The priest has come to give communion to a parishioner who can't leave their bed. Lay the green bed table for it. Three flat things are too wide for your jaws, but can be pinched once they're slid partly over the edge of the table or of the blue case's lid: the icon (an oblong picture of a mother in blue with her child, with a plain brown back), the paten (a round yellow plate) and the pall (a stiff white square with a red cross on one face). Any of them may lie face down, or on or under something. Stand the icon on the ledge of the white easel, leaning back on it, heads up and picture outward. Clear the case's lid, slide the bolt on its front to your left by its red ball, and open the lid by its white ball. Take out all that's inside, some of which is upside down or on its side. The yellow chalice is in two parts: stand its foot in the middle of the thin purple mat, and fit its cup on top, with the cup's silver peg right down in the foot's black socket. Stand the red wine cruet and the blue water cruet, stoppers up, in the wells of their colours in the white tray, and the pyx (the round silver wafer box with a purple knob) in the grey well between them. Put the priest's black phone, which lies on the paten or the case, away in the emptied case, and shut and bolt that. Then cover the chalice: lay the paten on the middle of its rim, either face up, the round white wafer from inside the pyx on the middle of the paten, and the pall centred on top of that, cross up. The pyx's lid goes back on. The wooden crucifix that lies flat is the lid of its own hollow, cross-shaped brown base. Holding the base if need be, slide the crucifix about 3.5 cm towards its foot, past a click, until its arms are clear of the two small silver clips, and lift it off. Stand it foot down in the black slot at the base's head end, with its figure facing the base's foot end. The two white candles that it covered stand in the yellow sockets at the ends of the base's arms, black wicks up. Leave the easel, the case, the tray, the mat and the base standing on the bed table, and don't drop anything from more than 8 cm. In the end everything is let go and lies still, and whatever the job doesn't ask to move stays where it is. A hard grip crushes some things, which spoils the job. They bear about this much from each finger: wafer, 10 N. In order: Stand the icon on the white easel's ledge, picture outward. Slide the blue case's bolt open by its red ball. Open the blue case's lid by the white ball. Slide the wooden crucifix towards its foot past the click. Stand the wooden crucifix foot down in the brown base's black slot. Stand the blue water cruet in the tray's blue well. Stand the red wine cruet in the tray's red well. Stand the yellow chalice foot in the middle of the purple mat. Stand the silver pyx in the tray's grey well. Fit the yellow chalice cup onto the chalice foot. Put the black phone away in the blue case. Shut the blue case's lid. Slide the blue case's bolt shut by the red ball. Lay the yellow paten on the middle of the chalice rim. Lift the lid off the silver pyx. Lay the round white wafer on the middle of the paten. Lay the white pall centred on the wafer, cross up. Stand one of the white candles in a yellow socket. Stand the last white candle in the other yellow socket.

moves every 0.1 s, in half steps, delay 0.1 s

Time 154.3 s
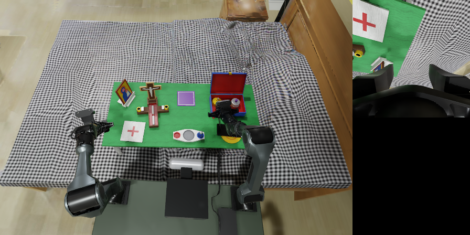C562 R566751406486551585401499484016 L413727356484585550405500470061

R446402465500478502500
R429430457500476500500
R425458451498476500500
R431480453498478500500
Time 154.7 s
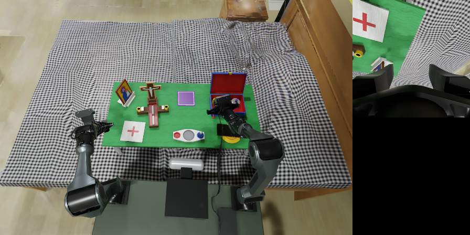C562 R557735401476549584404500473016 L413727356484585550405500470061

R431492455496478500500
R429498453496478500500
R429502455496480500500
R429510453498480502500
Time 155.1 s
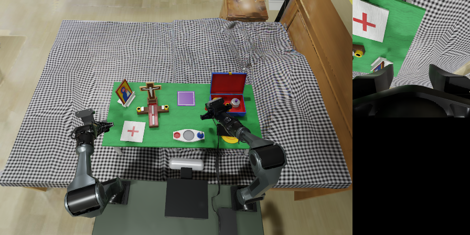C562 R545731393465550580408500460016 L413727356484585550405500470061

R431516453498482502500
R431518455498482502500
R429516457498480502500
R428518459500480502500
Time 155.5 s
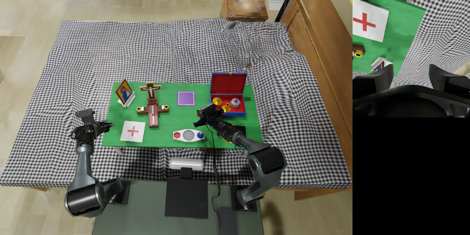C562 R534733385457551574414500450016 L413727356484585550405500470061

R430520459500480502500
R429526457500480502500
R429532457498480502500
R434538460498480502500
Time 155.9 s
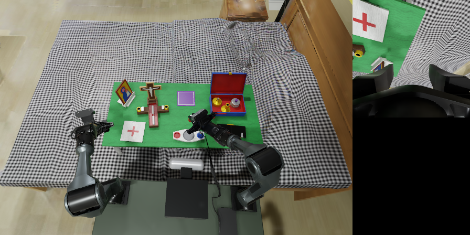C562 R522735377448550569420500439016 L413727356484585550405500470061

R434544460498480502500
R436546460498480502500
R440546464498480502500
R457536476498486502500
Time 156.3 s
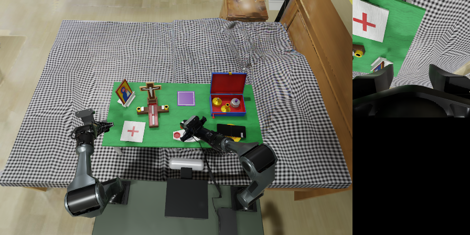C562 R512740369439550561429500430016 L413727356484585550405500470061

R475540488498492502500
R485544495
R492546497
R494542499498498500500
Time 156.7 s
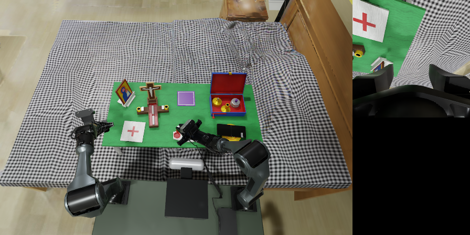C562 R507746367436551558433499426016 L413727356484585550405500470061

R496534500
R496530500
R496526500
R496526500
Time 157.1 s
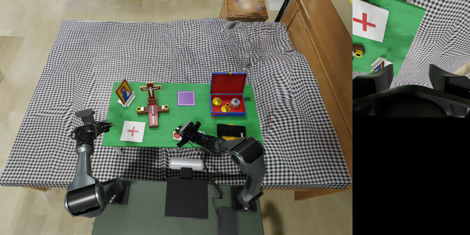C562 R507750366435551557434500425016 L413727356484585550405500470061

R496526500
R498524500
R498518500
R500512502
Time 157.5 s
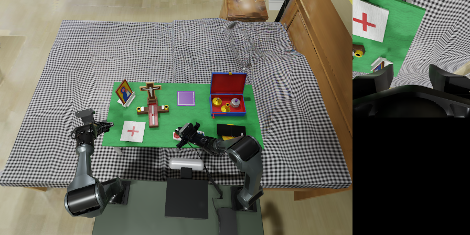C562 R506753366435551557434500425016 L413727356484585550405500470061

R500510502
R500510502
R500510502
R500506502
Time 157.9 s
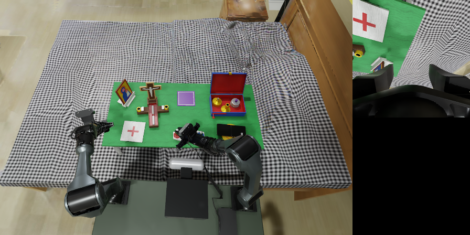C562 R506753366435551557434499425016 L413727356484585550405500470061

hold
hold
hold
R500506500502498502500
R498512500
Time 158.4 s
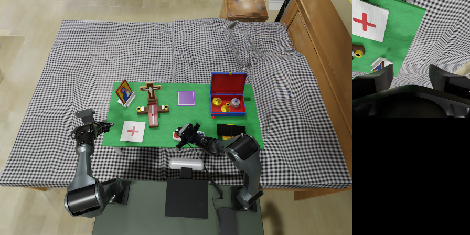C562 R506754366435551557434499425016 L413727356484585550405500470061

R500514500
R502508500
hold
hold
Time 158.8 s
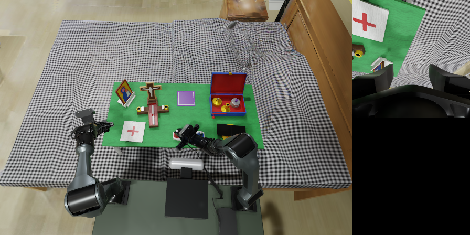C562 R505756366434550556434499425016 L413727356484585550405500470061

hold
R502506502
R502512502
R502514502
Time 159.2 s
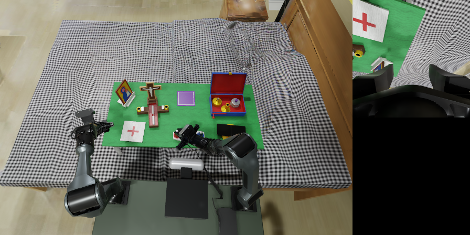C562 R505756366434550556434499425016 L413727356484585550405500470061

R500508502
hold
hold
hold
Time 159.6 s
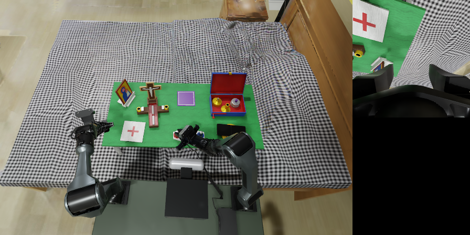C562 R506758366434550557434499425016 L413727356484585550405500470061

R500504502
R500510502
R500508502
R500504502
hold
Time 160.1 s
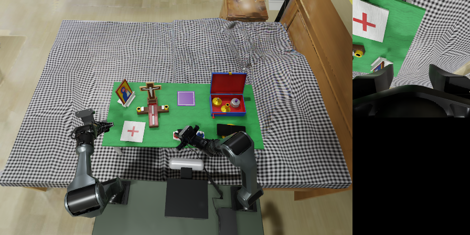C562 R506759366434550557434499425016 L413727356484585550405500470061

hold
R500500502500500500514
R500500502500500500514
R500500502500500500509
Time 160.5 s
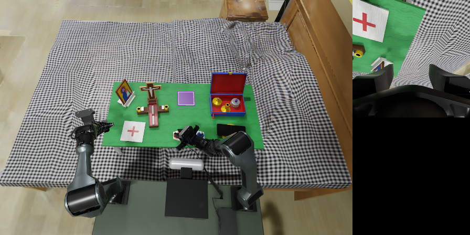C562 R506759366434550557434499425025 L413727356484585550405500470061

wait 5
R509488491
R518476482
R528464473
R533462467
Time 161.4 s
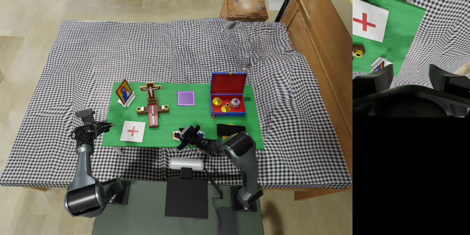C562 R507756365434549557434499425029 L413727356484585550405500470061

R526478473
R516496482
R509506489
R505508489496500496500
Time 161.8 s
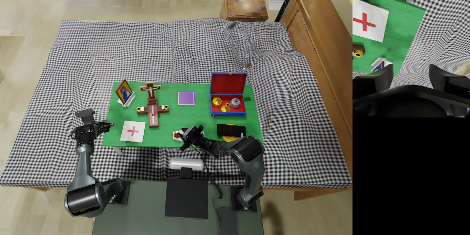C562 R510751363434548558434500425029 L413727356484585550405500470061

R505508489
R505508489
R503508492
R501506494
